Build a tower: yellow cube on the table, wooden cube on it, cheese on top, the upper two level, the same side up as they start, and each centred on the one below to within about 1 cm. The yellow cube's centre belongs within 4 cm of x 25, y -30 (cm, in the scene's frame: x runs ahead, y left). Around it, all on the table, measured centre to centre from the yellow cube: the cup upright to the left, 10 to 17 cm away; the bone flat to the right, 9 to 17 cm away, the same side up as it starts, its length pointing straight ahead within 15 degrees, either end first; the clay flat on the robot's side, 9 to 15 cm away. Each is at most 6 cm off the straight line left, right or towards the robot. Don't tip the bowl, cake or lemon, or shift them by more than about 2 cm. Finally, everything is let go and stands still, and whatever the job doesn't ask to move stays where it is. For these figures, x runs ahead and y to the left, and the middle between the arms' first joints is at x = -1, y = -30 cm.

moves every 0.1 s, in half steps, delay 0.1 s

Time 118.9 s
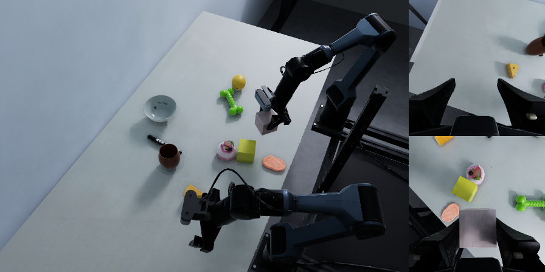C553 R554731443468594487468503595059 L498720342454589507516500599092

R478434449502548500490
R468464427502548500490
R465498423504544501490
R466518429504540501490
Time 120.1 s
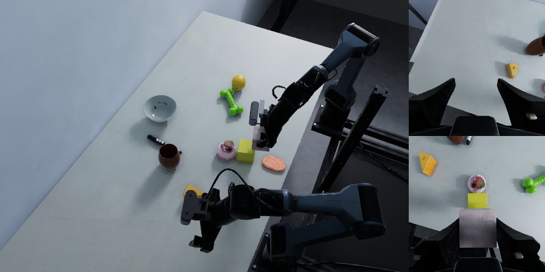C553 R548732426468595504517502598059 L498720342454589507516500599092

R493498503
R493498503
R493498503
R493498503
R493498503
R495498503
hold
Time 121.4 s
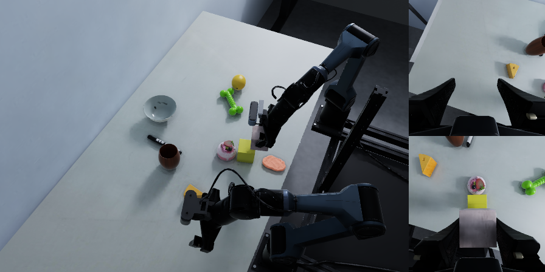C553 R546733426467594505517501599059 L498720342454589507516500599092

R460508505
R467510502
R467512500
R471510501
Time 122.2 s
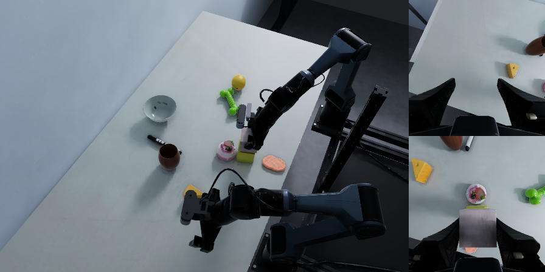C553 R538737427466594505516500599059 L498720342454588507516500599092

R494516499
R498516502
R497510504
R499508504
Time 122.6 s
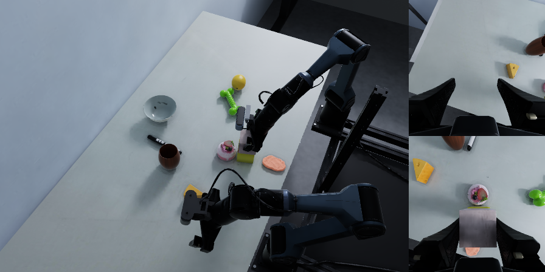C553 R538739427466594504515501599059 L498720342454588507516500599092

R499506504
R499506504
R499506504
R499506504
R499506504
R501506504
R501506504
R501506504
R501506504
R501506504
R501506504
R501506504
R501506504
R502504502
R502504502
R502504502
R502504502502502498540
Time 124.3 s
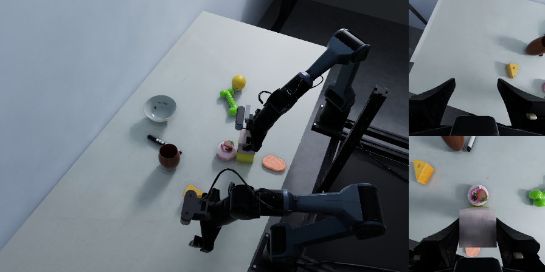C553 R537739427465594504516502599059 L498720342454588507516500599092

R502504502502502498540
R502504502502500498533
R502496500502498500513
R500494500
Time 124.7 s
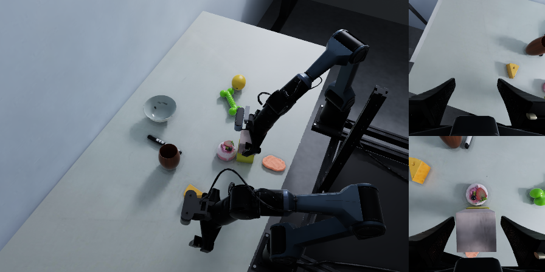C553 R537741427467594505517501599099 L498720342454588507516500599092

R500492498
R500492498
R500492498
R505470497
R509450497499498504500
R512424500499502504500
R514404500497506504500
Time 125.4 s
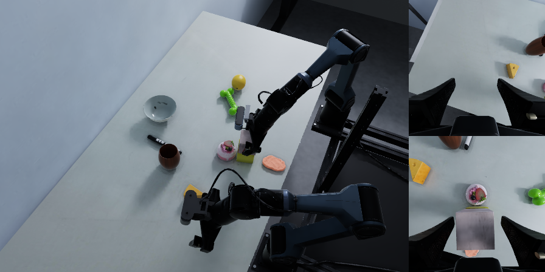C553 R538738428466594505518501598099 L498720342454588507516500599092

R509416528496514501500
R505434554496522499500
R494460592494536497500
R485474617492548497500
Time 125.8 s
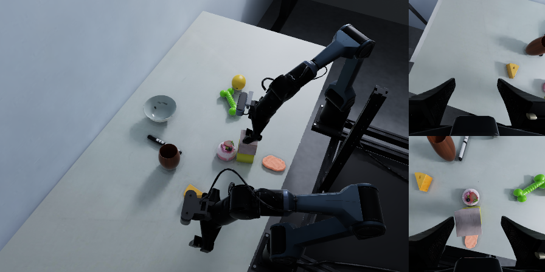C553 R538728434467594508527501596099 L498720342454588507516500599092

R484484627489556496489
R484490627489560496489
R487494622487562496484
R485494617487562496489
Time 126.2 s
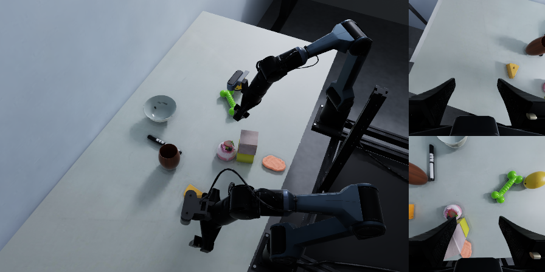C553 R535728456472595514555504583087 L498720342454588507516500599092

R481498619487562496484
R479502618485562495489
R481520606485556493488
R484538593486550489493
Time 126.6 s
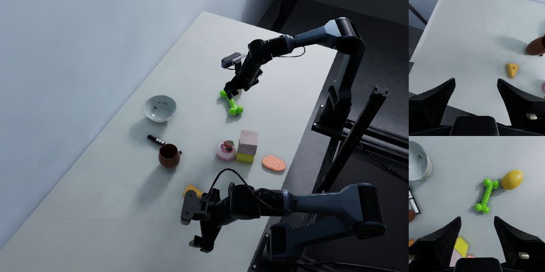C553 R532730478480597516581507558068 L498720342454588507516500599092

R490554559486540485500
R494562533486534485500
R498554510488524486500
R496544497492518488500
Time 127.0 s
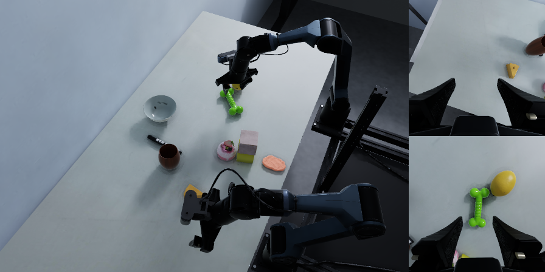C553 R531741489492599513593503538063 L498720342454588507516500599092

R497520493495510493500
R495502491496504497500
R495490491
R495486493
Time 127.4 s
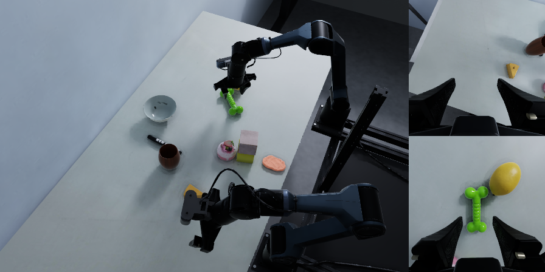C553 R531746489497599511595499532063 L498720342454588507516500599092

R497486493
R497488493
R497488491
R497488491
R499488492
R499488492
R499488492
R499488492
R499488492
R499488492
R499488492
R499490494
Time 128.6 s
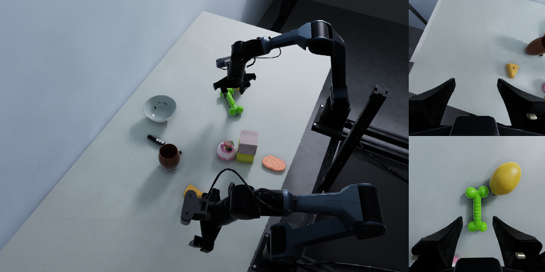C553 R531746489497599511595500532063 L498720342454588507516500599092

R499492496
R498494498
R498496500
hold
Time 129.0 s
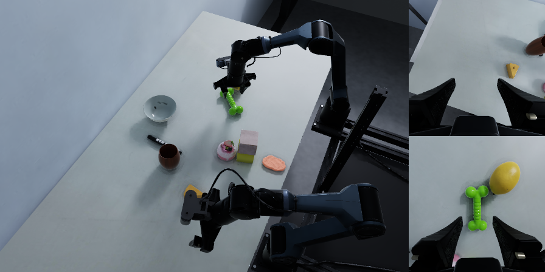C553 R531745489497599510595500531063 L498720342454588507516500599092

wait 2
R498522502
R497544504
R497546504
R499554504
R501552506
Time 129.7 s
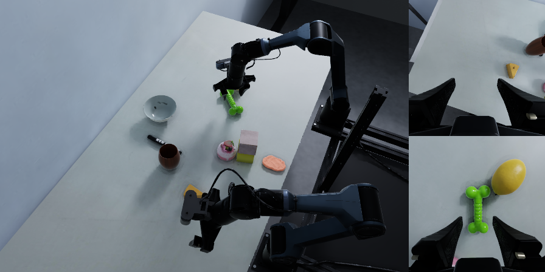C553 R531749489496599510595500532063 L498720342454588507516500599092

R501550506
R501546506500498500500
R503538509
R503534509
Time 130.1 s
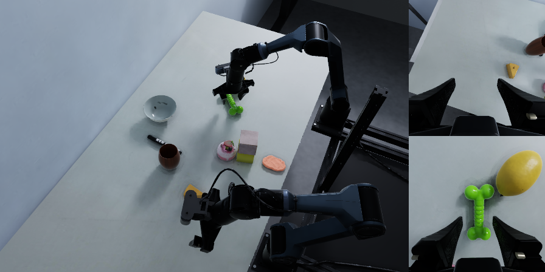C553 R530754488496599510595501533063 L498720342454588507516500599092

R505532509
R505532509
R505532509
R505530509
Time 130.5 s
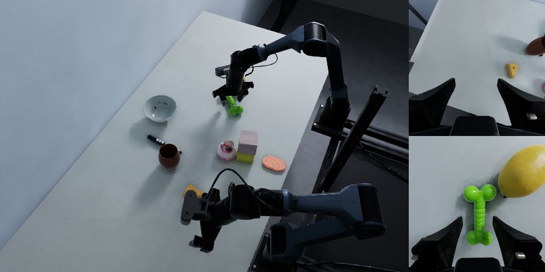C553 R530757489495599509595502532063 L498720342454588507516500599092

R505524509
R507520507
R507516507503500496460
R507516507503500496460
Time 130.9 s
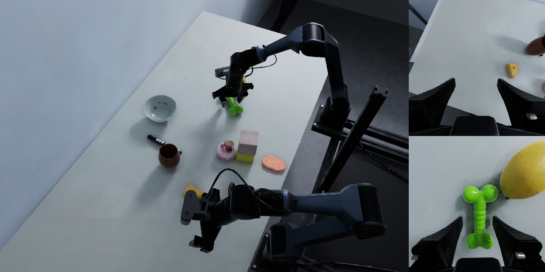C553 R530759489495599509595502532056 L498720342454588507516500599092

R507514507502500498460
R505514507502500498470
R505514507502500498478
R505514507502500498479
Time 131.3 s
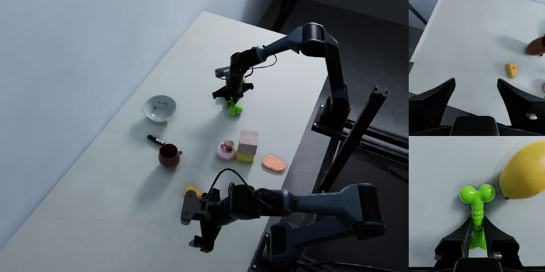C553 R530759489495599509595502532023 L498720342454588507516500599092

R505514507502500498479
R505514507
R505514507
R505514507
R505512507
R505512507
R505512507
R505512507
R505512507
R508490503502496498490
R508468501502494498490
R528454479503478496490
R544442455502466498490
R563452430500448498490
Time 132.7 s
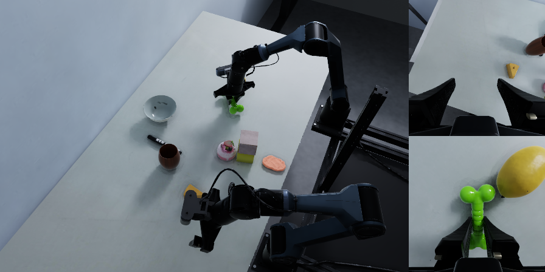C553 R532755488495599510593501536023 L498720342454588507516500599092

R572466413500438498490
R575482408500432498490
R574488405500432500490
R564496412498438502490
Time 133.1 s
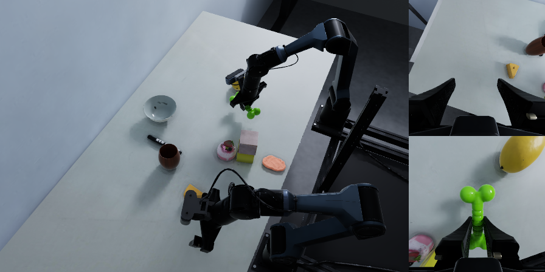C553 R544750475494599509576498565023 L498720342454588507516500599092

R557502417497444504490
R546512433497456504490
R536518443497466504490
R521524461497476504490
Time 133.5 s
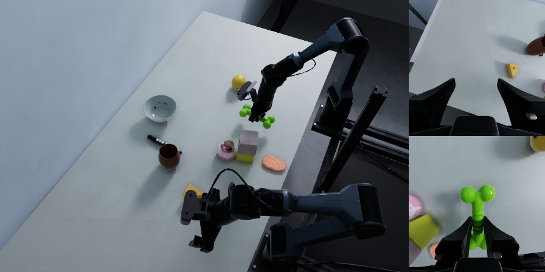C553 R553752463492599507554499584023 L498720342454588507516500599092

R511526473497484504490
R503526484497490504490
R500526490498494502490
R499524492
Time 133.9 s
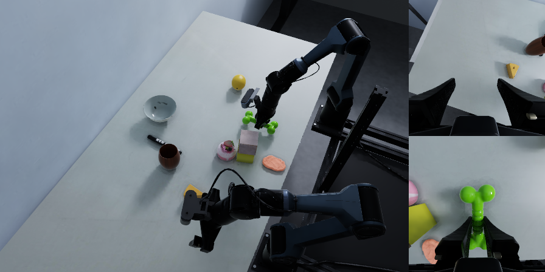C553 R555756460490599505547500588023 L498720342454588507516500599092

R499520494
R499514494
R499508496
R499504496
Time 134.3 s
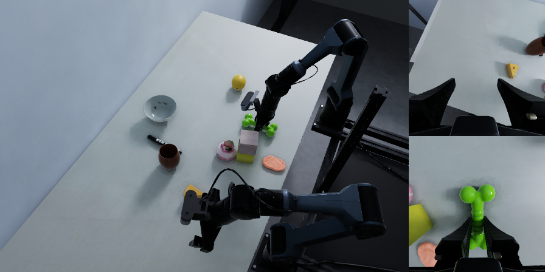C553 R555759459490599505547500588023 L498720342454588507516500599092

R501502496
R501502496500498500533
R499502496500498500533
R501502496500498500527
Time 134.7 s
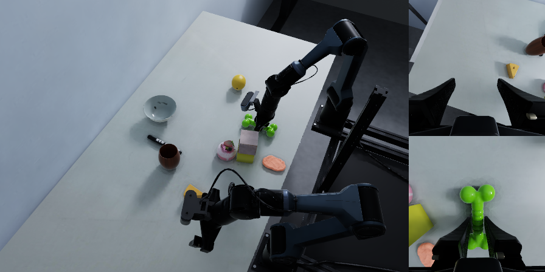C553 R555759459490599505547500588037 L498720342454588507516500599092

R500502498500498500507
hold
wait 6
R502480498 L498512522500506498500
R502460498 L496526544500510498500
